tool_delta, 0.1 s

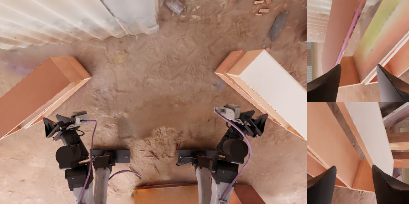R 353 724 -189, 60 31 74, 47 -88 -1, 50. L -408 729 -214, -56 32 76, 48 88 -2, 49. Camera 999, -3 98 -20, 100 3 0

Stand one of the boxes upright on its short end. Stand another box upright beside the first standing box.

R483506501485498478501 L487489503516502522499
